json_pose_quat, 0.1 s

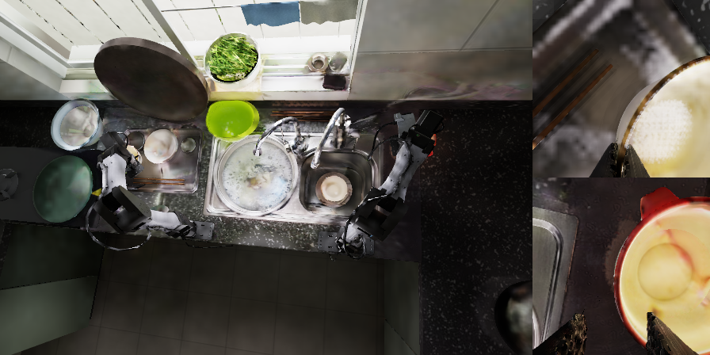R 360 -483 110, 36 -6 -93, 20 -97 14, 35. L 224 558 89, -2 41 -91, 66 69 30, 6. Camera -6 -211 1155, 20 19 -96, 9 -98 -17
{"right": {"position": [0.360, -0.483, 0.110], "rotation": [0.051, 0.977, 0.109, 0.176], "gripper": 0.035}, "left": {"position": [0.224, 0.558, 0.089], "rotation": [0.084, -0.342, -0.916, -0.195], "gripper": 0.006}}

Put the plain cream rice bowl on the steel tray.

{"right": {"position": [0.368, -0.487, 0.093], "rotation": [0.053, 0.979, 0.102, 0.170], "gripper": 0.048}, "left": {"position": [0.216, 0.573, 0.086], "rotation": [0.105, -0.318, -0.916, -0.221], "gripper": 0.000}}
